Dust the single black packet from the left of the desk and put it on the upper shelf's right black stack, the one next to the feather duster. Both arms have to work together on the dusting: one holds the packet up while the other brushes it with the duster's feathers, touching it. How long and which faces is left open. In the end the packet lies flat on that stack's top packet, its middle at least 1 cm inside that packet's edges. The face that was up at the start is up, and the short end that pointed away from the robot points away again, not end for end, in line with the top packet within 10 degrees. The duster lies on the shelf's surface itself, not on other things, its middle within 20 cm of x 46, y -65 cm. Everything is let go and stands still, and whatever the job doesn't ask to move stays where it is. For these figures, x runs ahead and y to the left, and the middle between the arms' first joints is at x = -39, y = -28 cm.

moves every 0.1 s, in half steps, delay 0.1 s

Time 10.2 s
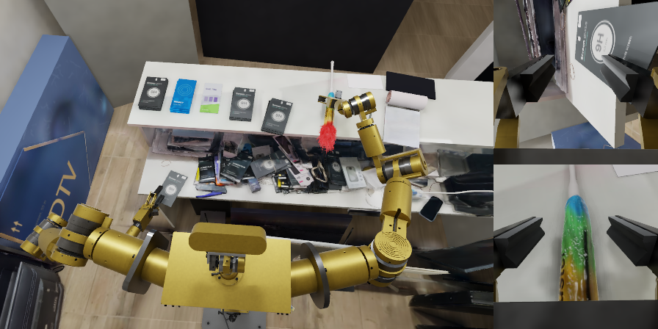C563 R608775480515570570598501479074e630729360 L395849388528537589493593463055e324767321

R503520508 L486506475511512500494
R502520507 L488506476509510499500
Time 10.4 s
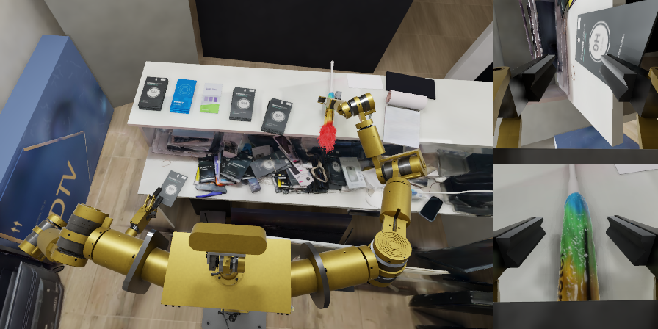C563 R608777480515570570598501479071e630730360 L394850386532534589492594467052e324767320

R501512503498498499489 L490506477507510498500
R500508500498498499489 L488506476508510497500
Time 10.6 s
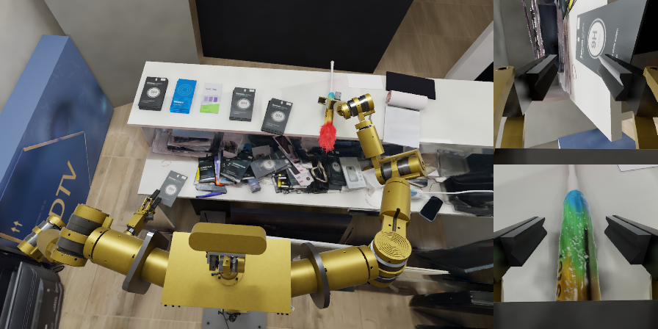C563 R608779481515570570598501479068e629731360 L392850384535531589491595470049e324767319

R501502498500500500480 L488506476510510497493
R499498497500500500487 L489506474509512499493
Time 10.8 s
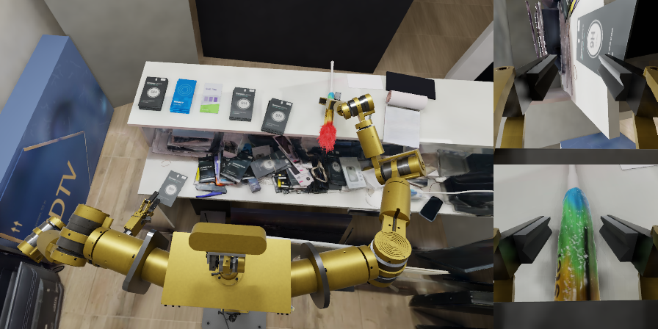C563 R608780481515570570598500479056e629731360 L390850381538527588492596474048e324768318

R501500498500502500478 L489506474509512499491
R499498497500500500486 L489504474509510499500
